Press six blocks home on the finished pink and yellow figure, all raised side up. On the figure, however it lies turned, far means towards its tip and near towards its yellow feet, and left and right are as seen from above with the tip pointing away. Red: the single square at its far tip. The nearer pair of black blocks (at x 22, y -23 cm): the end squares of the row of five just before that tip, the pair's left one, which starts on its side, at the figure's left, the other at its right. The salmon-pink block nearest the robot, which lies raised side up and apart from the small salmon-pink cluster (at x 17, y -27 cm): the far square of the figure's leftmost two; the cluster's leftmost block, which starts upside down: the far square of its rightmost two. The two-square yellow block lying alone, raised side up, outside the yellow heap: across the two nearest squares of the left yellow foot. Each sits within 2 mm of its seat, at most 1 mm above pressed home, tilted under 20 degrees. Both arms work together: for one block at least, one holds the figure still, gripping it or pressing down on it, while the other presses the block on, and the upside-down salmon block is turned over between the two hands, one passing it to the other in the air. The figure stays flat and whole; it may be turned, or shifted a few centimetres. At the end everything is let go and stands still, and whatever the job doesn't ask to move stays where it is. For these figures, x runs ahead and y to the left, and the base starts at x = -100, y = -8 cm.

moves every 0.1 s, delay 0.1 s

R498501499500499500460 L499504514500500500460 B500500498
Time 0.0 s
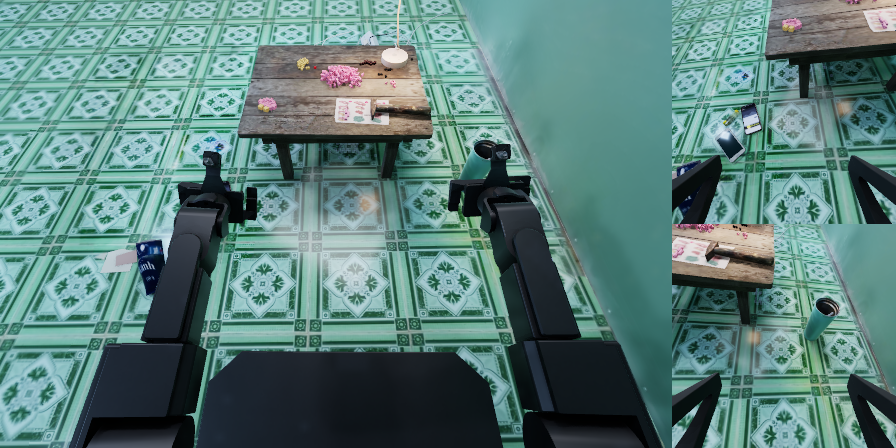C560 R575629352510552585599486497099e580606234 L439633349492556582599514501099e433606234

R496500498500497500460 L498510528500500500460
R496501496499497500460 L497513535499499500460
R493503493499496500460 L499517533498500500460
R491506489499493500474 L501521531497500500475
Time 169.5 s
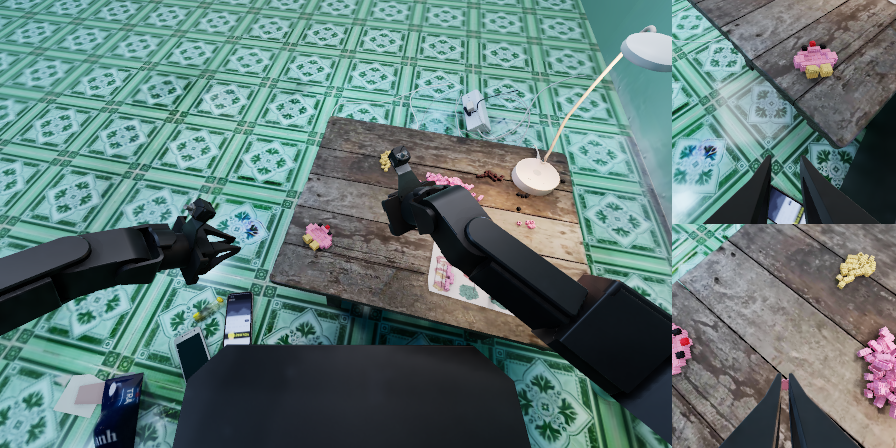C561 R522629329468578555587501549006e599594256 L452631306560567544559500419022e377557239

R466503502500495500500
R464504501500494500500
R467503502500495499500
R466503502500495500500
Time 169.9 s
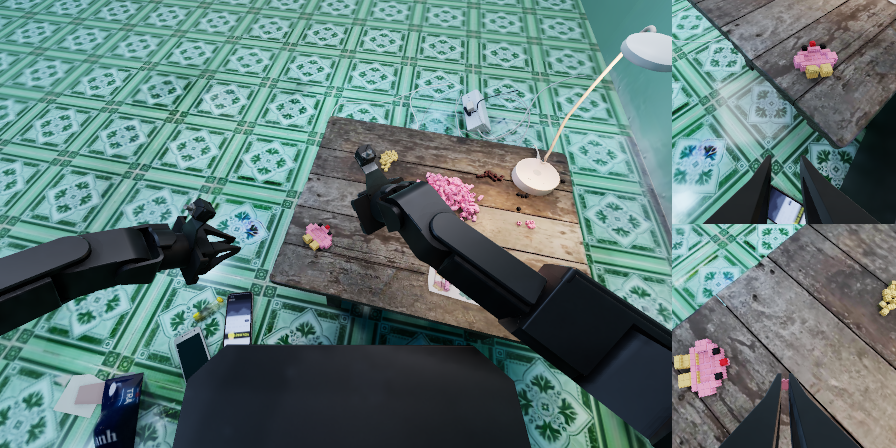C561 R509629330464577553583501555006e590596262 L452631306560567544559500419022e377557239

R465503502500495500500
R468504502500495499500
R466503501500494500500
R466504502500494499500
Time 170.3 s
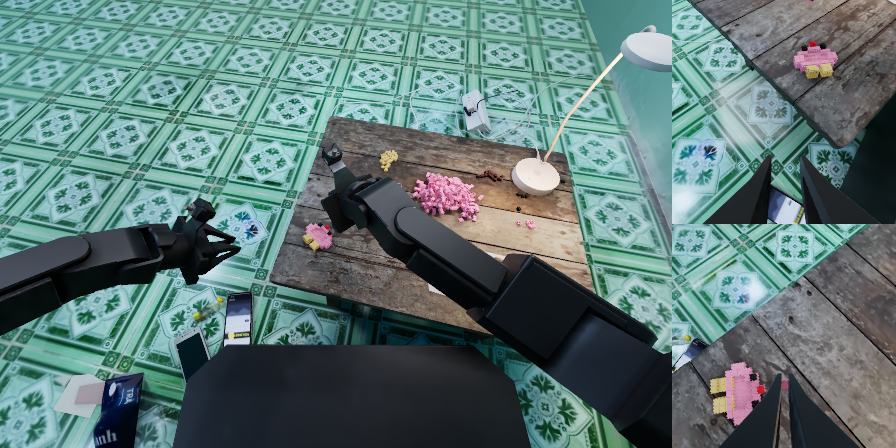C561 R495629330460576550579501561006e581597266 L452631306560567544559500419022e377557239

R471505502500496499500
R475506500500496499500
R479510499499496499500
R486509499499497499500
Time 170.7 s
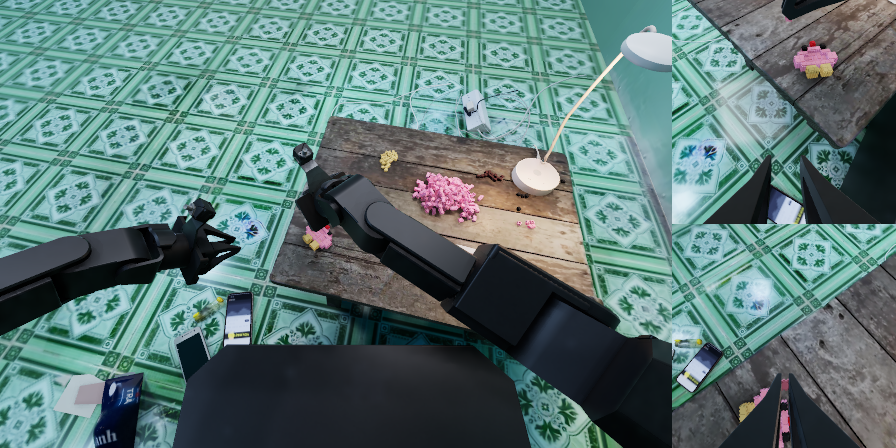C561 R484630331457576548575501566006e573597270 L452631306560567544559500419022e377557239

R492508498498498499500
R495510497498498498500
R497510497
R497508496
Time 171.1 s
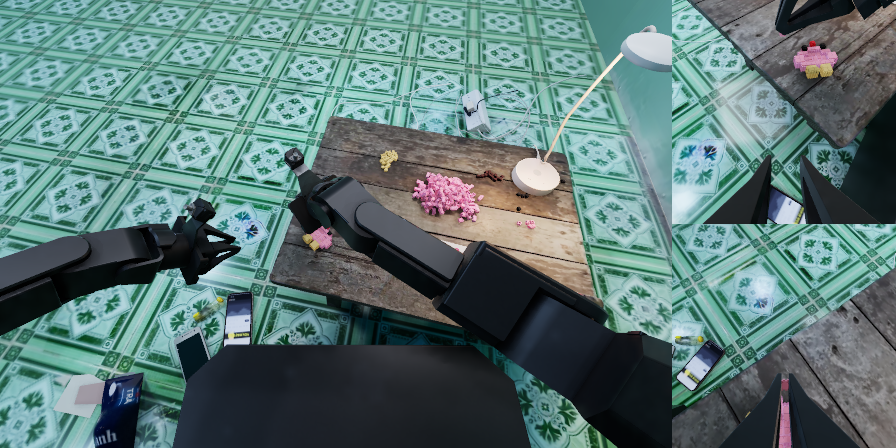C561 R481632330457578546574500568006e570596271 L452631306560567544559500419022e377557239

R500508496498498499500
R502511494497498498500
R505512495
R505511495
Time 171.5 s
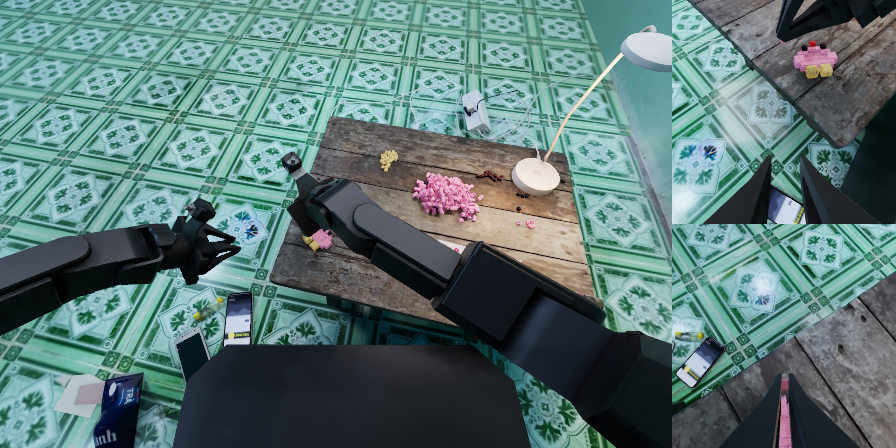C561 R481634329457578545572500569006e570596271 L452631306560567544559500419022e377557239

R504510494498499499500
R504511493497499498500
R505512494497500498500
R506513494497500498500
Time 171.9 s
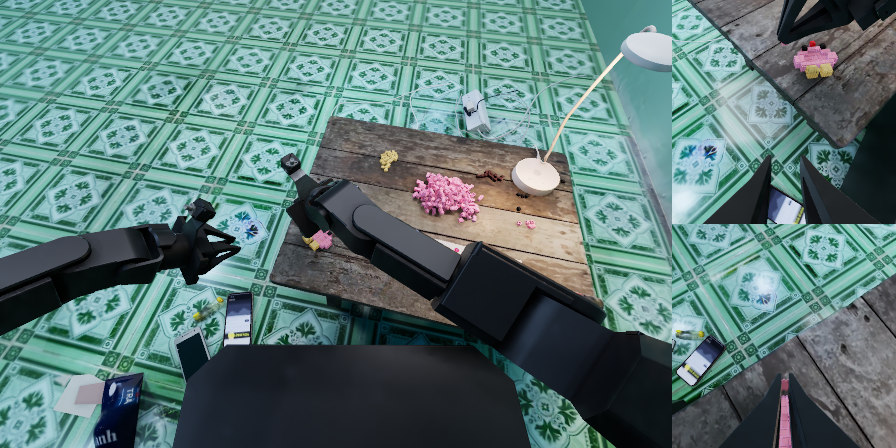C561 R480634329457579545572500570006e570596271 L452631306560567544559500419022e377557239

R506513493497499499500
R506512493497499499500
R507513494497500498500
R506512494
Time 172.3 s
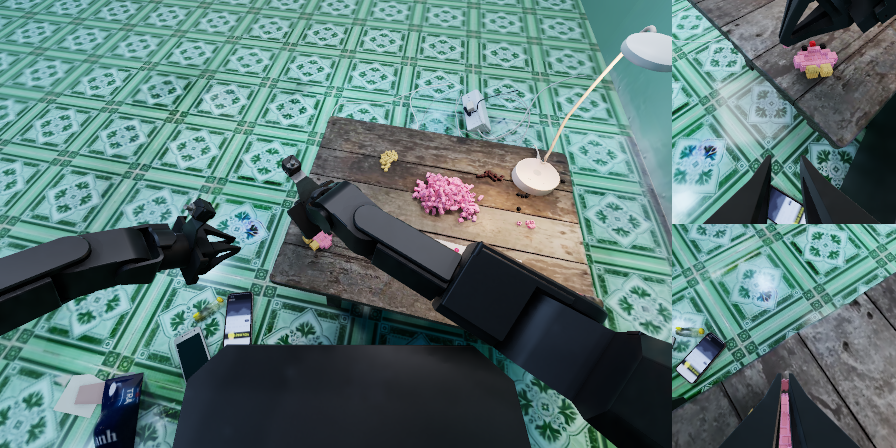C561 R481635328457579544571500570006e570596271 L452631306560567544559500419022e377557239

R505511494
R505510494
R505510494
R505510494
R504509495
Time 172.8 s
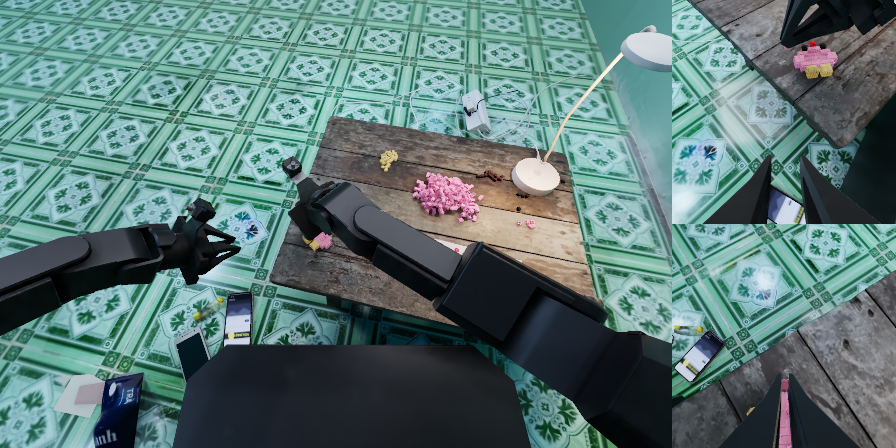C561 R481636328458580543571500570006e570596271 L452631306560567544559500419022e377557239

R502507495
R501504497
R500502499
hold
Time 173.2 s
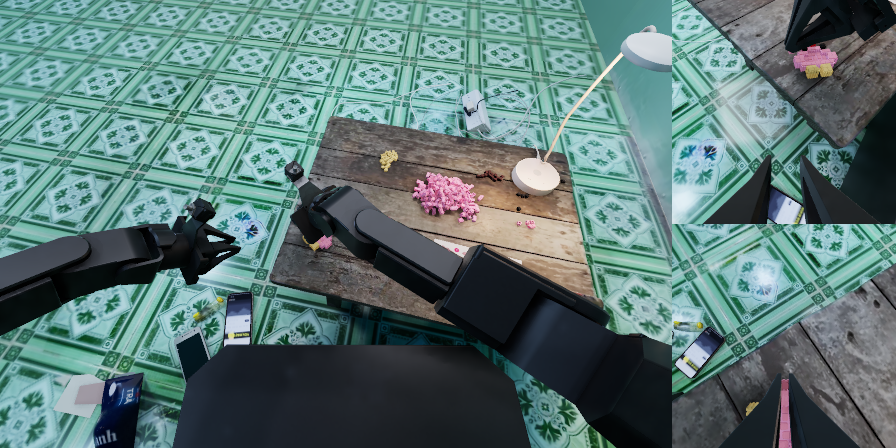C561 R482638327458581542571500570006e571597270 L452631306560567544559500419022e377557239

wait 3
R501501499
R502503498
R502504498
R501504497499499499500
R501504497
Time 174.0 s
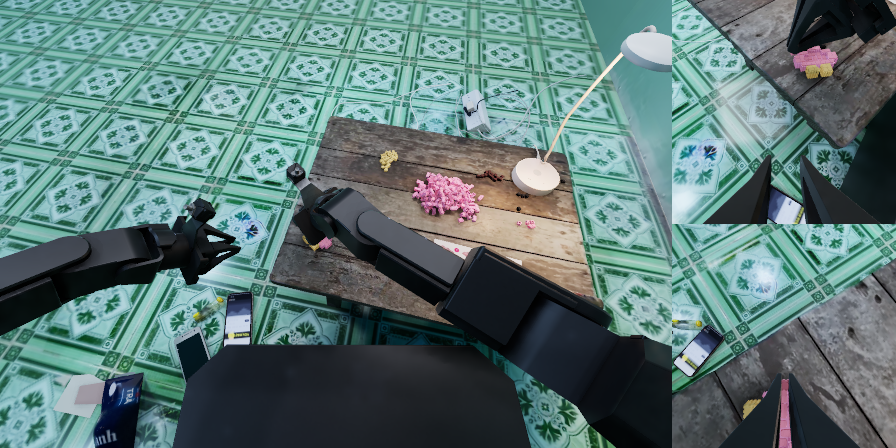C561 R483639327459581541571500570006e571597270 L452631306560567544559500419022e377557239

R502503499
R502503499
R502505498499500499500
R501504497
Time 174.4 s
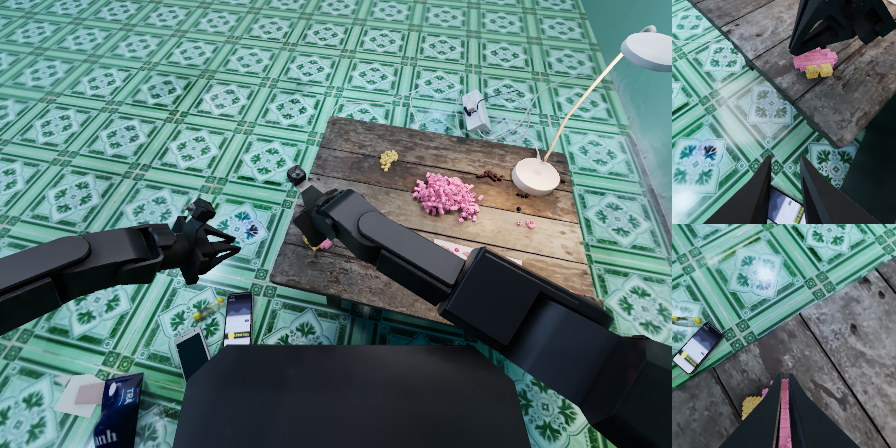C561 R483640326459582541571500571006e572597270 L452631306560567544559500419022e377557239

R501503498
R501503498
R501503498
R501504498
R502504497499500499500
